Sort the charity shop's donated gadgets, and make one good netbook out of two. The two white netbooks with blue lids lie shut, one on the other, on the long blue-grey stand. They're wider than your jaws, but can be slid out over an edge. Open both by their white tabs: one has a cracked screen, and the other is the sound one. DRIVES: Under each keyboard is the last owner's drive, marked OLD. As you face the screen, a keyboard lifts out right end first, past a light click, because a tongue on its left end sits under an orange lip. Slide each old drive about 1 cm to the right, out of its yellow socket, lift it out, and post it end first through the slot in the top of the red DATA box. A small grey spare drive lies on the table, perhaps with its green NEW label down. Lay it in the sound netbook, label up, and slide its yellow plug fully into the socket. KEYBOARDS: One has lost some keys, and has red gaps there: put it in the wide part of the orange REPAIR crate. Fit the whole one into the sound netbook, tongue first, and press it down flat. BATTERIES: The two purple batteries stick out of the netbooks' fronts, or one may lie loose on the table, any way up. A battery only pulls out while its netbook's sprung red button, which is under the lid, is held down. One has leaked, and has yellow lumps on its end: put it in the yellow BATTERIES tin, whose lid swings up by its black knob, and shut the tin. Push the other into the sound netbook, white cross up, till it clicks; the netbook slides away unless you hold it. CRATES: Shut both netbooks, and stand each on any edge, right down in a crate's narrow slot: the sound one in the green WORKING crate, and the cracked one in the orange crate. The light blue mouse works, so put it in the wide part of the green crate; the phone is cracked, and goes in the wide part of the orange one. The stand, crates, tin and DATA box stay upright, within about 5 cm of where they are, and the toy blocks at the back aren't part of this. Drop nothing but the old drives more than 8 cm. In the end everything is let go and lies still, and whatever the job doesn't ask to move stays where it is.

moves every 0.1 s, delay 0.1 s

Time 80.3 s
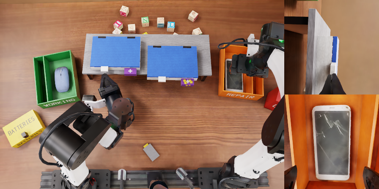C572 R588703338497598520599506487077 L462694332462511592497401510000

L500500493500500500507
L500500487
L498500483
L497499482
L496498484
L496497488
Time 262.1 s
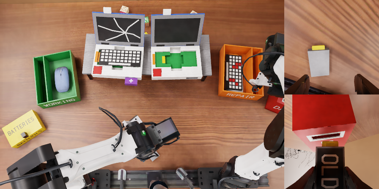C572 R624691311570567477543485589033 L504710272515599507578484561055

R499503501
R498502501
R498502501
R499502501
R499502501
R499501501
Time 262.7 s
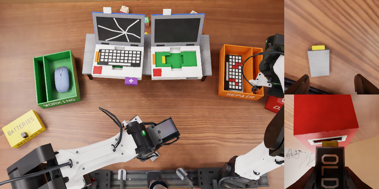C572 R624692311569568476543487589033 L504710272515599507578484561055

hold
hold
hold
hold
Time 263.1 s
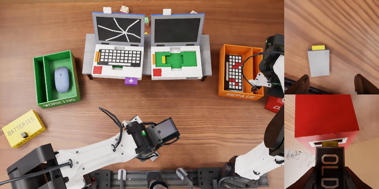C572 R624692311569569476543487589033 L504710272515599507578484561055

R500501501
R500503501
R500505500
R500507500502500499490
R500506499
R499504497
R499503496
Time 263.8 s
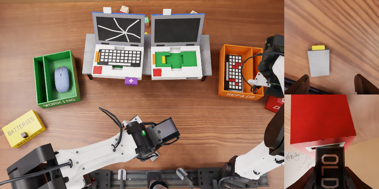C572 R624693312569569478543485589033 L504710272515599507578484561055

R499503494
R499503493
R500501493
R500502493
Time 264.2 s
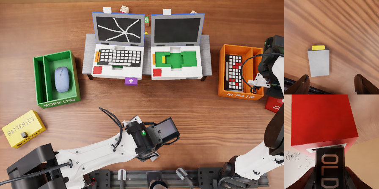C572 R624694311570568478543485589033 L504710272515599507578484561055

R499502493
R499504495497500501490
R499506496496500501490
R499507498490500500490
R499508501484501499490
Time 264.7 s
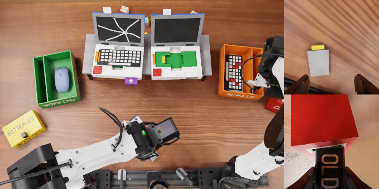C572 R624694311570568477543485589033 L504710272515599507578484561055

R499508502487501499490
R498509501494500499490
R497509500
R496509499498500502490
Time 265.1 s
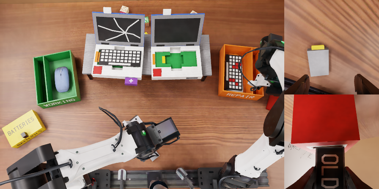C572 R625694311572562469544494590033 L504710272515599507578484561055

R495509499498500503490
R496510499498500503490
R496510500498500503490
R496510500498500503490
R496502500504500502490
R496495500509499502490
R495489498512499502490
R495482498515499502490
R496483498511498501490
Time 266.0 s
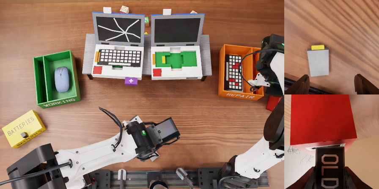C572 R625693312571565474544487589033 L504710272515599507578484561055

R498487498506498500490
R498494497
R498496497
R499495497
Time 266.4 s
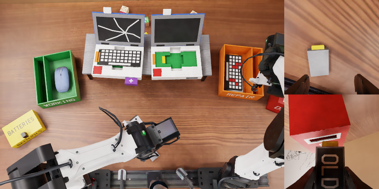C572 R624690312571567479544481588033 L504710272515599507578484561055

R499495498
R499495499
R500495499
R500497499
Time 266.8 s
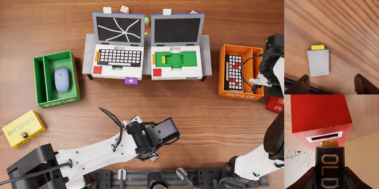C572 R624690311571567480543481588033 L504710272515599507578484561055

hold
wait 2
R501503500499500501490
R501506499497499502490
R502509499496499503490
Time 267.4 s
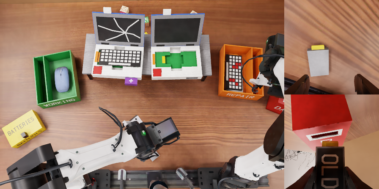C572 R624689311571567480543481588033 L504710272515599507578484561055

R502510499496499503490
R501509499496499503490
R501509499496499502490
R500508500497500502490
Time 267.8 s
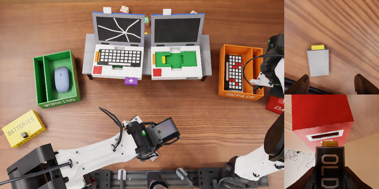C572 R624690311571568480542482589033 L504710272515599507578484561055

R500508500497500501490
R500508500
R500508500497500501490
R500507500
R500505500
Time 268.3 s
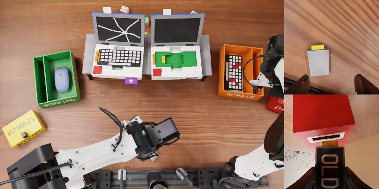C572 R624691311570568479542484589033 L504710272515599507578484561055

R500502500
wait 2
R500503500
R500505500499501500490
R500506500
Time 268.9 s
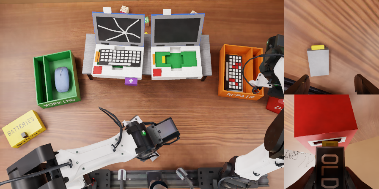C572 R624692311570568478542486590033 L504710272515599507578484561055

R500507500
R500503501
R500502500
R501502499
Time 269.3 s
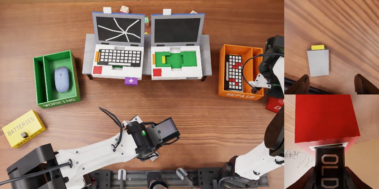C572 R624693311569568477542487590033 L504710272515599507578484561055

R501502497
R501503496
R501502495502500500490
R501500496
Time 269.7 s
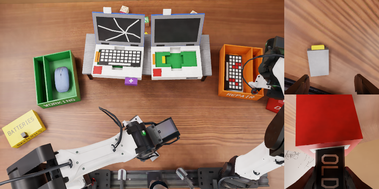C572 R625695310569568477542487590033 L504710272515599507578484561056

R501497496
R501496498500500499490
R501498499498501499490
R500499501492501498490
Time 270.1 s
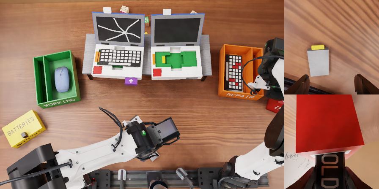C572 R624696310569569478542487590033 L504710272515599507578484561056

R501500504487501496490
R501499506491501495490
R502496505498501495490
R502492505502501495490
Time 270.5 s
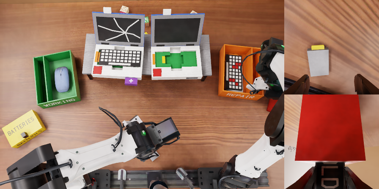C572 R625698309568566468543499590033 L504710272515599507578484561056

R502490505502501496490
R502490505502500496490
R501491506502500496490
R501492505502500496490
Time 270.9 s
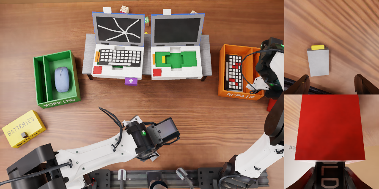C572 R625698309569565468543499590033 L504710272515599507578484561056

R501493505502500497490
R500496504
R500498504
R500498503
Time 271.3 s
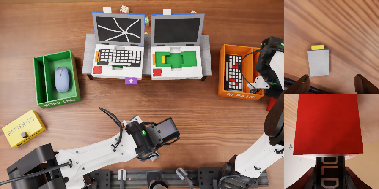C572 R625696310570564468544497590033 L504710272515599507578484561056

R500499502
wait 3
R500500501500500500518
R499500501500500500518
R499500501500500500516
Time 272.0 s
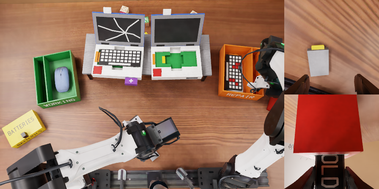C572 R625696311571563469543496590042 L504710272515599507578484561056

R499503498
R499503497
R499503497
R500492497502500498500 L499508499500500503500
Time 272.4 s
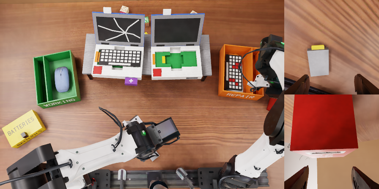C572 R625695311571563469543495590050 L504710272515599507578484561056

R500480498505500496500 L499516498499500506500
R500472498507500494500 L497522497498500508500
R499466498509500493500 L497523499498499508500
R499468498509500494500 L498518500499499507500
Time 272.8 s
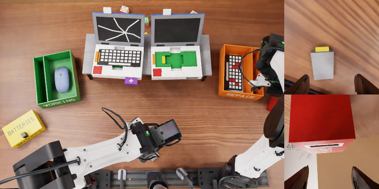C572 R625692311573562471543491590050 L504713271510599504579489560056

R500477498506500496500 L499513501500499505500
R500486497503500497500 L498512501500499505500
R500490498 L496513502500499505500
R500491498 L495514502500500506500
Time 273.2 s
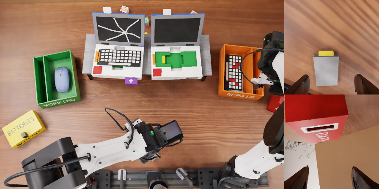C572 R625687311575560474543485589050 L503716270506600502579494561056

R499491498 L496512502500500504500
R499492498 L496511502501500504500
R499492499 L496512502500500505500
R500495499 L494514501500499506500
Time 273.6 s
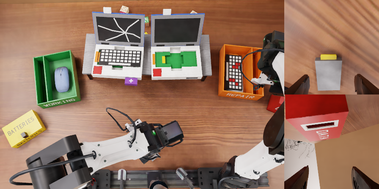C572 R625686311576560475542484589050 L503718270503600501579497561056

R500498499 L494514501500500506500
L496511502500500504500
L496509502501500503500
L497507502
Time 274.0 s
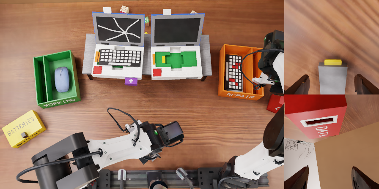C572 R625685311576560475542483589050 L502721269500600500579500561056

L497506502501500503500
L497506502501500503500
L497507502501500503500
L497505502
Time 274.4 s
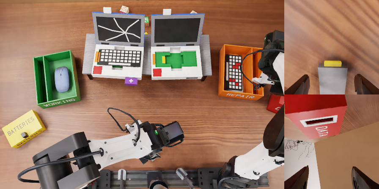C572 R625685311576560475542483589050 L501721269499600500579501561056

L499503501
L499502501
hold
hold
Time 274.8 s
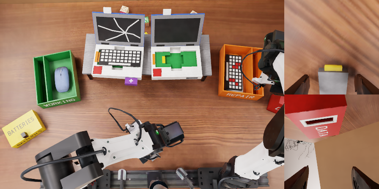C572 R625685311576560475542483589050 L501722270498600501579501561056

hold
hold
L500500499500500500460
L500500499500500500460
L500500500500500500466
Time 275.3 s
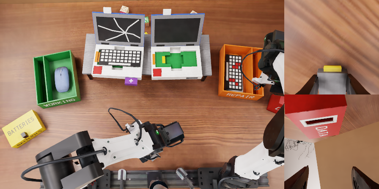C572 R625685311576560475542483589050 L501722270498600501579501561034

L499500500500499500467
L499500500500499500467
L499500500500499500467
R494499499506502503500 L505486503502500494490
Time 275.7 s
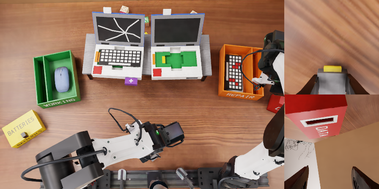C572 R625685311576560475542483589050 L501722270498600501579501561033

R488497498511505506500 L510472506505500489490
R486497498513506508500 L512466507506501486490
R481499499517507510500 L509464509505500481490
R477500500520508512500 L504468509503499479490
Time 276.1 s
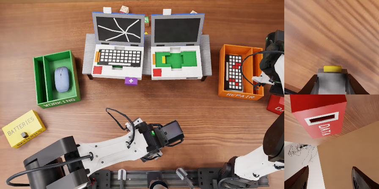C572 R623683310573564478546477586050 L504715272508599506579490561033

R473500498522509514500 L499471509501499477490
R471500498523510516500 L497473507499500477490
R471502498522510516500 L497474505499502476490
R470503498522510517500 L498474504498503476490
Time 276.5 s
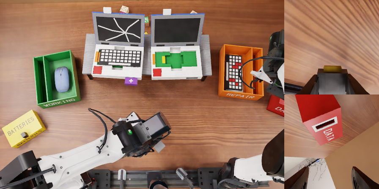C572 R617680309565575489555463574050 L505706277532594512570468564033

R470503498522510517500 L499475502498504475490
R470502500523511517500 L501475501498504475490
R469502500522511517500 L500473500501506475490
R469502502523510517500 L501470501504507475490
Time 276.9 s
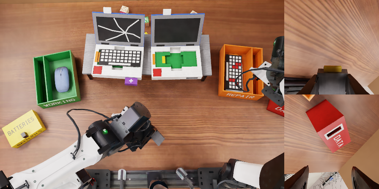C572 R609678307555584501567455559050 L505697282555582515557449565033

R470501503523510518500 L501469502507508476490
R470500503523510518500 L501470501508508476490
R470500503523510518500 L500471501509509477490
R470500503523510518500 L500472500510509478490
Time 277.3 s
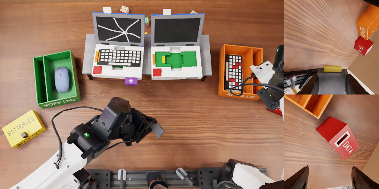C572 R602676305545588518578452541050 L505687286575563522542430558033

R469500503521509520512 L500472500512510480490
R468499503519508521512 L500472499513510481490
R467498503517507524505 L499471500514510482490
R465498503516506526500 L499470500515510482490
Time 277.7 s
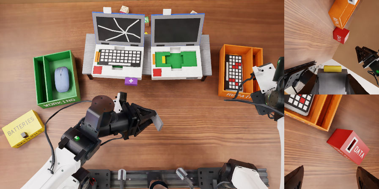C572 R595674304535588534587457522062 L505677291587541527526414545033

R465497503516505528500 L498472499517511485490
R465497503515505529500 L498475497518511488490
R465496503515505529500 L498478497520510490490
R466495503514505529500 L498480499520510491490
